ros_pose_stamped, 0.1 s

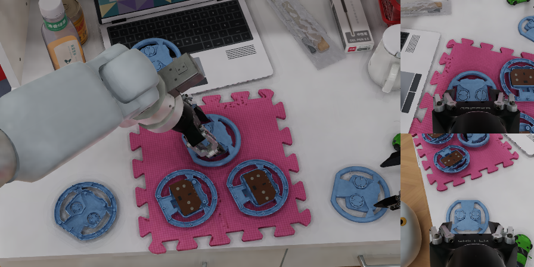R 478 -300 47, 21 46 -86, 91 -40 1, 74. L 616 -36 38, 16 -48 -87, -95 -30 -1, 70. Camera 86 59 1007, 48 -6 -87, -13 -99 0
right_pose: {position: {x: 0.4785, y: -0.2999, z: 0.0470}, orientation: {x: -0.808, y: -0.528, z: -0.221, w: 0.141}}
right_gripper: {position: 0.0738}
left_pose: {position: {x: 0.6157, y: -0.0362, z: 0.0376}, orientation: {x: 0.779, y: -0.572, z: 0.210, w: 0.151}}
left_gripper: {position: 0.0705}

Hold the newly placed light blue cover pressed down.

right_gripper: {position: 0.0747}
left_pose: {position: {x: 0.6152, y: -0.0356, z: 0.0378}, orientation: {x: 0.779, y: -0.571, z: 0.209, w: 0.151}}
left_gripper: {position: 0.0783}
